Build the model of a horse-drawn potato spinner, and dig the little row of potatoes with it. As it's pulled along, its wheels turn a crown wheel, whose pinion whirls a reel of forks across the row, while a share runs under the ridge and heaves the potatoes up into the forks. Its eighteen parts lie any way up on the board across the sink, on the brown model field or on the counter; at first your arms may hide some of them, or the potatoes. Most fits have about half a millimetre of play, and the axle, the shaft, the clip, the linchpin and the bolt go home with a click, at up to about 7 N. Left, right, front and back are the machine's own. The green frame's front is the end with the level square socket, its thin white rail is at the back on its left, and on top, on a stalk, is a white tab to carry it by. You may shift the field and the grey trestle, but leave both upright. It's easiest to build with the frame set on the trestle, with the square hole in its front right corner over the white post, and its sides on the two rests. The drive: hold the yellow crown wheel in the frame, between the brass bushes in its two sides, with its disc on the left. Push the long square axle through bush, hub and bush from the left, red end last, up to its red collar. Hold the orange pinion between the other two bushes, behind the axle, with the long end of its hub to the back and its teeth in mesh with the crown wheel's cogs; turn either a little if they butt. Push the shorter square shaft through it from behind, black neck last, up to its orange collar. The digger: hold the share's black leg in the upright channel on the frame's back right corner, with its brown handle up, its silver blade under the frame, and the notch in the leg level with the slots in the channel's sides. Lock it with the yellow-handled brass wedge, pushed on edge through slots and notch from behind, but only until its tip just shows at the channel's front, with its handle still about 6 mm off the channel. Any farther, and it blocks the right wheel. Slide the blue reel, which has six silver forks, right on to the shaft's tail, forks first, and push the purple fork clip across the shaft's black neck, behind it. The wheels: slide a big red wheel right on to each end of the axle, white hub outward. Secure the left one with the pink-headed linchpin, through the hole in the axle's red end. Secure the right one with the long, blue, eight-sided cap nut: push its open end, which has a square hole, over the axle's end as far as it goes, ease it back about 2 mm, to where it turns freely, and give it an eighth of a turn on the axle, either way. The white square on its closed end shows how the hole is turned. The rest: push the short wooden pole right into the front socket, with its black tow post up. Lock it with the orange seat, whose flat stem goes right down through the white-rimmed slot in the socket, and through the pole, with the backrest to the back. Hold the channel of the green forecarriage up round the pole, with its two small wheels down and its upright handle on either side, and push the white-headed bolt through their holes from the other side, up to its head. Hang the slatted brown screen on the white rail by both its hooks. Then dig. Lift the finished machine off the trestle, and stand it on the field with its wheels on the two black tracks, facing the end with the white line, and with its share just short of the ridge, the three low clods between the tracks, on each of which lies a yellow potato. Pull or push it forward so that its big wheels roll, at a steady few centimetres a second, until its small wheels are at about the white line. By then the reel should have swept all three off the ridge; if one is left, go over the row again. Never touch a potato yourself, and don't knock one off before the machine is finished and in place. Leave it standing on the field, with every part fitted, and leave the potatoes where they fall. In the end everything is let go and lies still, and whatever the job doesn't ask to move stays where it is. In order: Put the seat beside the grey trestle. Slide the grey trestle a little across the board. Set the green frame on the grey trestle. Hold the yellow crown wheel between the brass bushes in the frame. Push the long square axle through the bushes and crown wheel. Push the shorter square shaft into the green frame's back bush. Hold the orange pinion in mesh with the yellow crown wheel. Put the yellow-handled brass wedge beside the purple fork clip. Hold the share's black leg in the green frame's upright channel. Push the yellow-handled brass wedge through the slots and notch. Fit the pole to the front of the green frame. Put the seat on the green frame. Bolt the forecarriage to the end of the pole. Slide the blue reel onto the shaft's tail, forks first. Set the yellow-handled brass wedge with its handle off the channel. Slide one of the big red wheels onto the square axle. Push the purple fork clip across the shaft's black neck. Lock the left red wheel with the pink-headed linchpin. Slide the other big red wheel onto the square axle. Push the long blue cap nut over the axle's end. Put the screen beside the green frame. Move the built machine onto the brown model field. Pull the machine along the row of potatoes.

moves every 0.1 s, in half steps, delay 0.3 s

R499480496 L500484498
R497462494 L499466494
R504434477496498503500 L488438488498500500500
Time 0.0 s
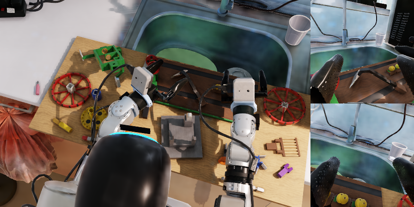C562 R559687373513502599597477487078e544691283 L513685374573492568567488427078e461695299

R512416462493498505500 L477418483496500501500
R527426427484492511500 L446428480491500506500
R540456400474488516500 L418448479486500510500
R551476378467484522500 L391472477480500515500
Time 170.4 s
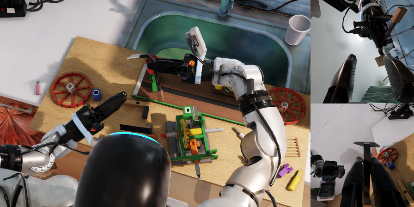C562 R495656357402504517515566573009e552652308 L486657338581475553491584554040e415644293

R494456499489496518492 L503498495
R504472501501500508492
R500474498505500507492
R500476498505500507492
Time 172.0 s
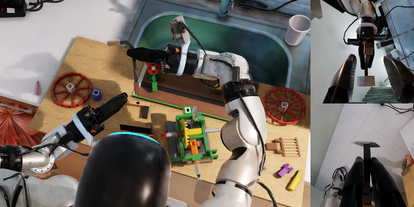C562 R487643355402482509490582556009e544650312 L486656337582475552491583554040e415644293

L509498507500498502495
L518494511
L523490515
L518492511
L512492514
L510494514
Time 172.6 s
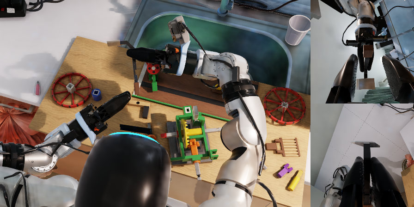C562 R487643355402482509490582556009e544650312 L488656338582476552490584554036e416645295

L512494514
L510494513
L510494513
L510494513
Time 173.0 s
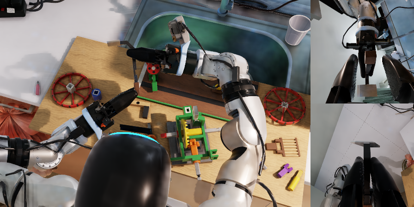C562 R487643355402482509490582556009e544650312 L492655339582476552491583554036e417646299

L510494514
L506494511
L503494508502496500465
L501496506502496500465
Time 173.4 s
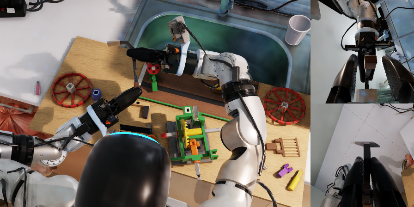C562 R487643355402482509490582556009e544650312 L494655341582476552490584554036e418647301

L500494502502498500481
L500496502502500500486
L500496502502500500486
L498496502502500500486
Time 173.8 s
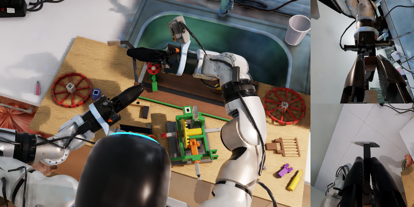C562 R487643355402482509491582557009e544650312 L495654342581476553489583554016e419648303

hold
hold
hold
hold
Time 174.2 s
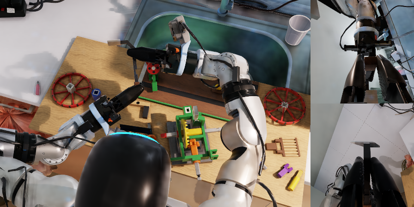C562 R487643355402482509490582557009e544650312 L495654342581476553489583554016e419648303

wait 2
R500500500500500500514
R500500500500500500512
R500500502500502500508
R503500506 L502504498
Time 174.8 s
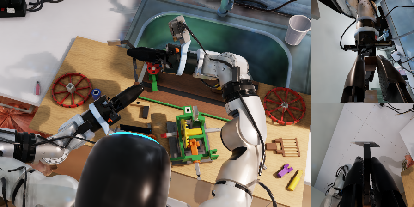C562 R487643355402482509490582557010e544650312 L495654342581476553490583554016e419648303

R503498504 L502504498
R505498505 L502504498
R522502500 L502504498
R538506500 L502504498
